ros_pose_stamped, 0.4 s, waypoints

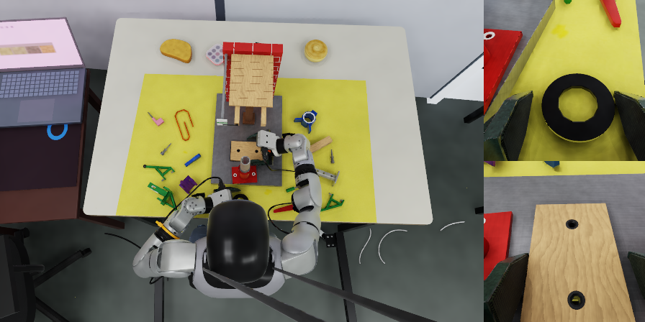R 342 -37 24, 5 87 -49, 100 -5 2, 76. L 175 -4 9, 19 -87 -46, -98 -20 -2, 64. Camera -5 0 1024, 30 -1 -96, 0 -100 1
right_pose: {position: {x: 0.3424, y: -0.0371, z: 0.0239}, orientation: {x: -0.622, y: -0.597, z: -0.371, w: 0.344}}
right_gripper: {position: 0.0765}
left_pose: {position: {x: 0.1746, y: -0.0041, z: 0.0087}, orientation: {x: 0.659, y: -0.543, z: 0.410, w: 0.320}}
left_gripper: {position: 0.0635}

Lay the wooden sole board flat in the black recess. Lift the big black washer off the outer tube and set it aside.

right_pose: {position: {x: 0.3397, y: -0.0376, z: 0.0224}, orientation: {x: -0.622, y: -0.600, z: -0.363, w: 0.349}}
right_gripper: {position: 0.0775}
left_pose: {position: {x: 0.1717, y: -0.0023, z: 0.0046}, orientation: {x: 0.664, y: -0.543, z: 0.399, w: 0.324}}
left_gripper: {position: 0.0645}
